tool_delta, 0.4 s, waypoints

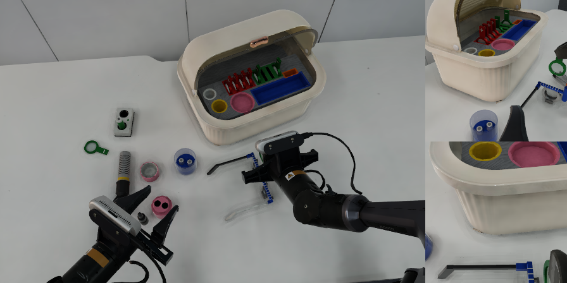R 122 751 345, -27 58 77, 95 1 32, 6. L -98 654 193, 56 26 79, 81 1 -58, 57. Camera 896, 0 90 44, 100 0 0

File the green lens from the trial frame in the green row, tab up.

R604506446517530506494 L500500500500500500501
